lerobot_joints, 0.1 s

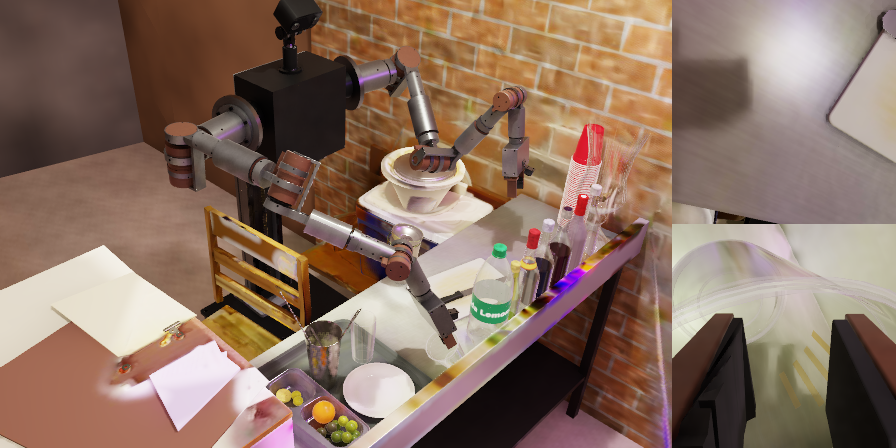R joints -2 85 -34 -32 116 41 -27, 835 -160 97, 43 22 -88, 83 -47 29, 19. L joints -141 -105 78 -101 21 135 -14, 655 379 235, 22 -9 -97, 29 -94 15, 72. Torso joints 581. Base. Camera 1511 -1210 1283, -59 58 -56, 70 72 0
{"right_j1.pos": -2.4, "right_j2.pos": 84.9, "right_j3.pos": -34.4, "right_j4.pos": -31.7, "right_j5.pos": 116.0, "right_j6.pos": 41.1, "right_j7.pos": -27.5, "right_grip.pos": 26, "left_j1.pos": -140.9, "left_j2.pos": -104.7, "left_j3.pos": 77.7, "left_j4.pos": -101.5, "left_j5.pos": 21.5, "left_j6.pos": 134.9, "left_j7.pos": -14.2, "left_grip.pos": 100, "t1.pos": 580.7, "forward.pos": 0.0, "left.pos": 0.0, "turn_left.pos": 0.0}

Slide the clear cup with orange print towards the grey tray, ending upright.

{"right_j1.pos": -2.7, "right_j2.pos": 85.5, "right_j3.pos": -34.2, "right_j4.pos": -30.7, "right_j5.pos": 116.1, "right_j6.pos": 41.4, "right_j7.pos": -27.8, "right_grip.pos": 25, "left_j1.pos": -140.9, "left_j2.pos": -104.7, "left_j3.pos": 77.7, "left_j4.pos": -101.5, "left_j5.pos": 21.5, "left_j6.pos": 134.9, "left_j7.pos": -14.2, "left_grip.pos": 100, "t1.pos": 580.7, "forward.pos": 0.0, "left.pos": 0.0, "turn_left.pos": 0.0}
